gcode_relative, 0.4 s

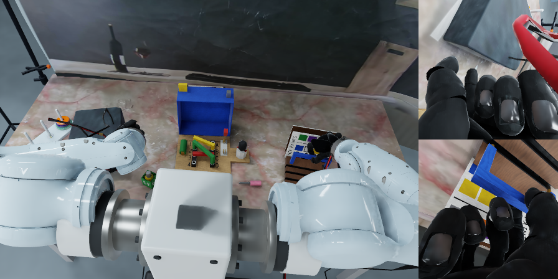R 439 -379 92, -1 33 -95, -99 14 6, 8, tips -20 -132 200, 0 -150 183, -7 -127 124, 12 -123 117, 18 -112 91. L 370 255 149, 0 34 -94, 100 0 0, 22, tips -6 131 209, 9 151 197, 4 121 123, 13 120 110, 28 119 94. Camera -191 -32 915, 64 2 -77, 7 -100 3

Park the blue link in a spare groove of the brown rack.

T1 G91 G1 X0.6 Y0.5 Z1.3 A0.0 B0.0 C0.0 S3.3
T2 G91 G1 X0.0 Y0.0 Z0.0 A0.0 B0.0 C0.0 S24.3
